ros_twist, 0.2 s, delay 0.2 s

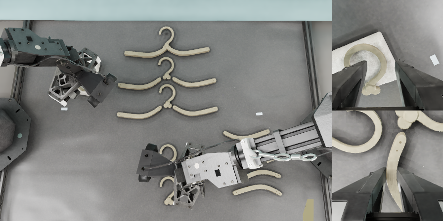R -102 -66 18, 1 -1 -100, 98 -21 1, 10. L 134 231 45, 0 3 -100, -85 53 2, 29. Camera -154 -12 818, 28 1 -96, 2 -100 0

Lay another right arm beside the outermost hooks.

right_twist: {linear: {x: -0.004, y: 0.000, z: 0.001}, angular: {x: 0.00, y: 0.00, z: 0.00}}
right_gripper: {position: 0.000}
left_twist: {linear: {x: 0.002, y: 0.000, z: 0.001}, angular: {x: 0.00, y: 0.00, z: 0.00}}
left_gripper: {position: 0.030}
